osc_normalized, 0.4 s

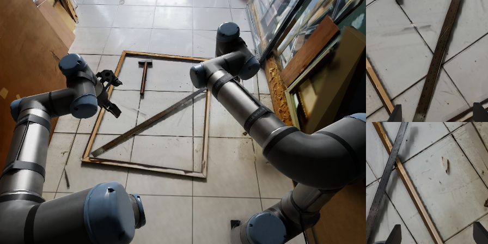R 603 -196 266, 17 -11 -98, -51 -86 1, 88. L 446 285 240, 14 -10 -98, -56 -83 1, 87. Camera -108 -19 1023, 55 0 -84, 2 -100 2

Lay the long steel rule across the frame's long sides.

[0.444, 0.315, -0.328, 0.093, 0.102, -0.290, -1.00, 0.108, -0.120, -0.303, 0.087, 0.077, -0.239, -0.99]
